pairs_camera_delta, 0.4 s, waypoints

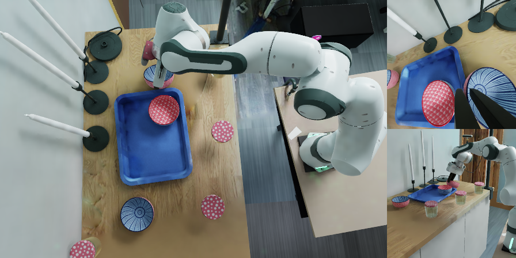R -146 -181 986, -27 53 81, 4 -83 55, 19. Camera 1020, 0 -19 -98

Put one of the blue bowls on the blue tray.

position x=+0 y=-1 z=-2 rotation rx=-0.4 ry=-0.2 rz=-0.1 grip=-19
